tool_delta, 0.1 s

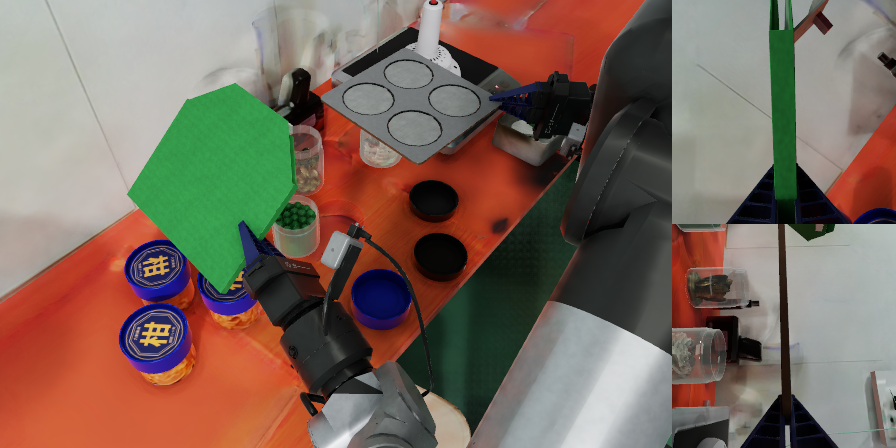R 272 589 762, -100 -1 3, 1 -100 0, 5. L -116 558 457, -51 -16 85, 45 78 42, 12. Camera 772, 0 77 64, 100 0 0

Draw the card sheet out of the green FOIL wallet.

R489480446502500499495 L495497491509500464488
